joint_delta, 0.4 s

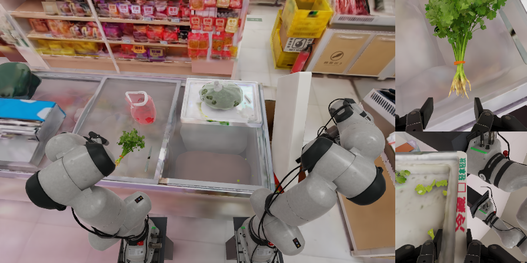R joints -63 11 17 -113 15 70 74, 294 -495 329, -34 75 -56, -70 19 69, 37. L joints 43 -1 -7 -149 -30 151 91, 385 550 169, 23 -13 -97, -50 -87 0, 61. Camera -151 -2 1255, 55 1 -83, 0 -100 -1

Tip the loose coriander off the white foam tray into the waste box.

R465653458652523403464463 L500500500500500500500501
